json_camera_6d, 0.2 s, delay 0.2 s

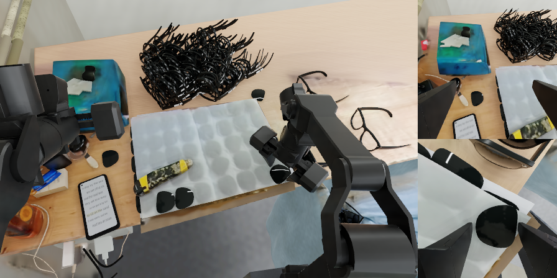R 183 82 664, 0 55 83, 69 60 -40, 52. L -246 -44 498, -7 -32 95, 99 -11 4, 86. Camera 676, -1 -54 -84
{"right": {"position": [0.183, 0.082, 0.664], "rotation": [0.724, -0.576, 0.380, 0.690, 0.601, -0.404], "gripper": 0.052}, "left": {"position": [-0.246, -0.044, 0.498], "rotation": [-0.093, -0.942, -0.323, 0.993, -0.111, 0.039], "gripper": 0.086}}

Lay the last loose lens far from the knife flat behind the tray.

{"right": {"position": [0.182, 0.083, 0.665], "rotation": [0.718, -0.577, 0.388, 0.696, 0.594, -0.404], "gripper": 0.040}, "left": {"position": [-0.246, -0.044, 0.498], "rotation": [-0.093, -0.942, -0.323, 0.993, -0.112, 0.039], "gripper": 0.086}}
